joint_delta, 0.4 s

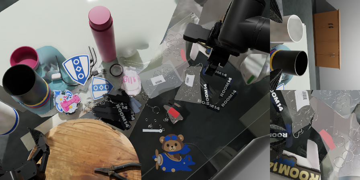R joints -15 -49 36 -89 -28 72 19, 308 -404 16, -1 -1 -100, 49 -87 0, 23. L joints 20 9 1 -106 6 7 -6, 480 234 191, 95 -13 -28, -14 -99 -1, 95. Camera 183 33 976, 22 -17 -96, -61 -79 0

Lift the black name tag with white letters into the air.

R499499501501499499500479
